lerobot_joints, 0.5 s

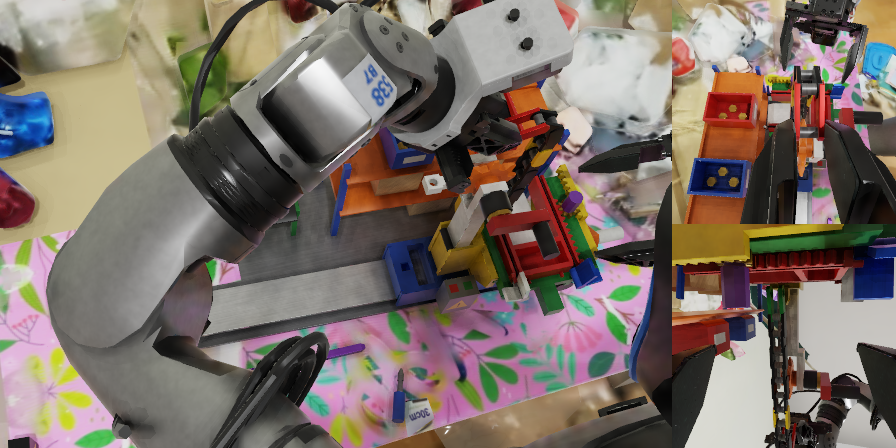R joints -57 -68 114 33 -83 59 -65, 241 -174 138, 24 90 -36, -97 26 0, 80. L joints -89 46 -47 -11 -59 61 -38, 265 -49 271, 1 -76 -65, -100 1 -3, 15. Camera 20 194 715, 40 -21 -89, -28 -95 10
{"right_j1.pos": -57.2, "right_j2.pos": -68.5, "right_j3.pos": 114.0, "right_j4.pos": 33.4, "right_j5.pos": -83.4, "right_j6.pos": 59.0, "right_j7.pos": -65.2, "right_grip.pos": 97, "left_j1.pos": -89.0, "left_j2.pos": 46.5, "left_j3.pos": -46.8, "left_j4.pos": -10.8, "left_j5.pos": -59.0, "left_j6.pos": 60.8, "left_j7.pos": -37.7, "left_grip.pos": 19}

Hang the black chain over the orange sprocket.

{"right_j1.pos": -57.2, "right_j2.pos": -68.5, "right_j3.pos": 114.0, "right_j4.pos": 33.4, "right_j5.pos": -83.4, "right_j6.pos": 59.0, "right_j7.pos": -65.2, "right_grip.pos": 99, "left_j1.pos": -89.8, "left_j2.pos": 46.6, "left_j3.pos": -46.1, "left_j4.pos": -10.6, "left_j5.pos": -58.9, "left_j6.pos": 60.7, "left_j7.pos": -37.4, "left_grip.pos": 1}
